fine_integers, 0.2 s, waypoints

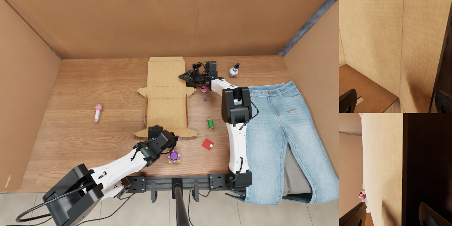R 569 -52 38, 28 90 -33, 4 -36 -93, 45. L 237 92 62, 64 -1 -77, -77 1 -64, 71. Camera 43 25 826, 36 0 -93, -3 -100 -1
56901,-5190,3793,-19164,1580,-3022,4534,23734,9210,6212,-18028,18364,-6697,7101

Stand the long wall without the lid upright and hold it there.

57898,-4738,4073,-19235,1434,-3267,4568,23883,9410,5114,-18334,18440,-6336,7158
